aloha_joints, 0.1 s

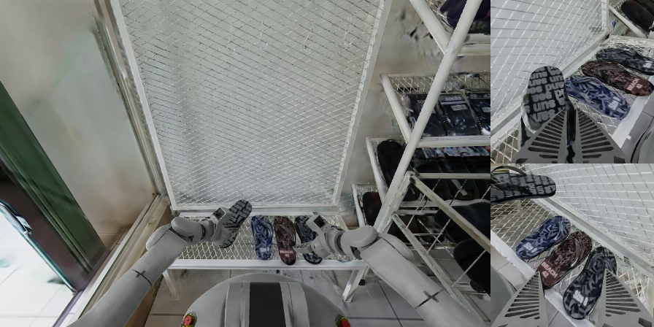R joints -74 -29 -17 -109 -7 -47 25, 418 -175 130, 64 26 -73, 61 -75 27, 109. L joints 66 24 19 -97 8 35 -30, 462 115 139, 64 -40 -66, -68 -70 -23, 12. Base. Camera -127 24 814, 86 5 -51, 4 -100 -4
[1.161, 0.425, 0.328, -1.686, 0.136, 0.605, -0.517, 0.10, -1.284, -0.503, -0.292, -1.898, -0.119, -0.825, 0.432, 0.91, 0.000, 0.000, 0.000]

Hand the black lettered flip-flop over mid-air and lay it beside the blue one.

[1.160, 0.333, 0.283, -1.687, 0.113, 0.723, -0.442, 0.00, -1.296, -0.400, -0.247, -1.893, -0.104, -0.930, 0.352, 0.92, 0.000, 0.000, 0.000]
